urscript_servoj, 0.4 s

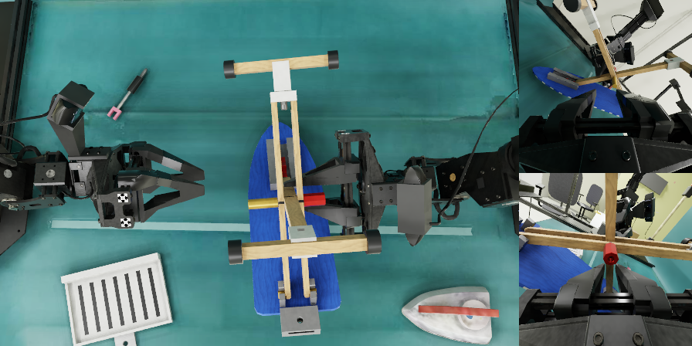R joints 0 11 56 -6 -67 -25, -9 -31 150, -7 100 -2, 89 7 45, 11. L joints -4 -11 68 -9 -53 -44, -2 96 192, 5 -100 -7, -64 -9 76, 30. Camera -164 5 799, 27 1 -96, 0 -100 -1
servoj([-0.0060, 0.1987, 0.9800, -0.0970, -1.1640, -0.4385]) # right
rq_move(203) # right
servoj([-0.0689, -0.1877, 1.1811, -0.1631, -0.9255, -0.7764]) # left
rq_move(118) # left

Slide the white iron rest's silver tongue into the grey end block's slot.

servoj([0.0598, -0.0113, 0.9324, -0.0094, -0.9128, 0.1036]) # right
rq_move(255) # right
servoj([-0.1384, -0.4909, 1.2254, -0.0198, -0.1644, -0.7971]) # left
rq_move(112) # left
